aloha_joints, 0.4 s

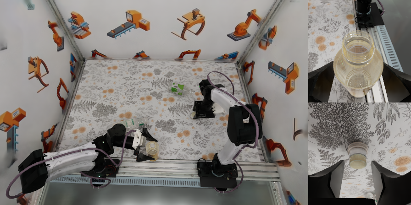R joints 11 101 66 -56 0 102, 301 -216 42, -1 0 -100, -100 1 1, 49. L joints -56 47 12 20 40 12, 63 22 137, -12 -98 -17, -99 12 1, 80. Camera -135 6 942, 49 2 -87, 3 -100 -1
[-0.986, 0.824, 0.216, 0.346, 0.690, 0.201, 0.84, 0.193, 1.764, 1.160, -0.973, -0.006, 1.776, 0.51]

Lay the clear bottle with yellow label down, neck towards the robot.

[-0.984, 0.826, 0.207, 0.367, 0.694, 0.196, 0.73, 0.193, 1.765, 1.160, -0.973, -0.006, 1.776, 0.52]
